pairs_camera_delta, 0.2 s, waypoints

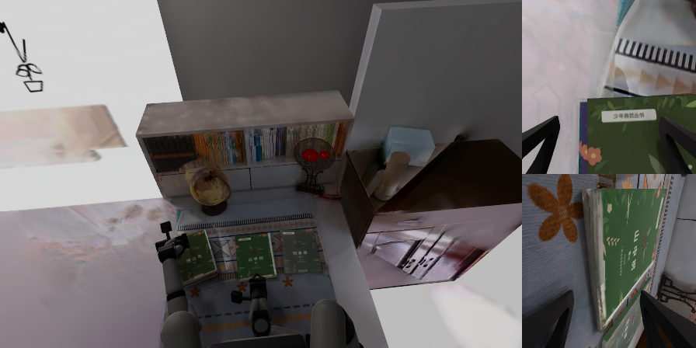R -15 463 1178, -6 -20 98, -7 -98 -20, 60. L -404 320 1275, -19 7 98, 94 -28 20, 90. Camera 1204, -3 -70 -71

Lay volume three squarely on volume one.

R: position x=-5 y=-6 z=-18 rotation rx=+3.9 ry=-2.0 rz=-1.2 grip=+1 | L: grip=-1
